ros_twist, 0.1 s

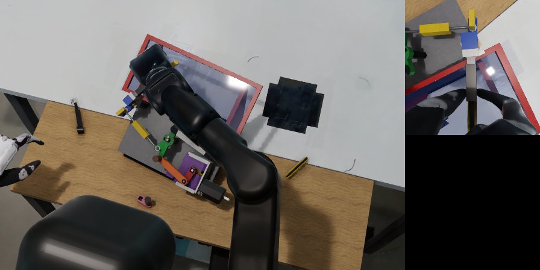R 539 161 221, 19 2 -98, 57 81 13, 11, tips 1 94 166, 1 130 179, -12 97 120, -32 101 120, -51 103 119. L 310 324 214, 52 -51 -69, 82 8 56, 34, tips -13 107 156, -14 163 161, 5 116 106, 20 117 104, 41 119 105. Camera -16 -147 1315, 39 13 -91, 31 -95 0

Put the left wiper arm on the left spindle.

right_twist: {linear: {x: 0.000, y: 0.000, z: 0.000}, angular: {x: 0.00, y: 0.00, z: 0.00}}
right_gripper: {position: 0.000}
right_thumb: {thumb_x: 0.000, thumb_y: 0.000, thumb_z: 0.000}
right_index: {index_x: 0.000, index_y: 0.000, index_z: 0.000}
right_middle: {middle_x: 0.000, middle_y: 0.000, middle_z: 0.000}
right_ring: {ring_x: 0.000, ring_y: 0.000, ring_z: 0.000}
right_little: {little_x: 0.000, little_y: 0.000, little_z: 0.000}
left_twist: {linear: {x: 0.000, y: 0.000, z: 0.000}, angular: {x: 0.00, y: 0.00, z: 0.00}}
left_gripper: {position: 0.040}
left_thumb: {thumb_x: 0.000, thumb_y: 0.000, thumb_z: 0.000}
left_index: {index_x: 0.000, index_y: 0.000, index_z: 0.000}
left_middle: {middle_x: 0.000, middle_y: 0.000, middle_z: 0.000}
left_ring: {ring_x: 0.000, ring_y: 0.000, ring_z: 0.000}
left_little: {little_x: 0.000, little_y: 0.000, little_z: 0.000}
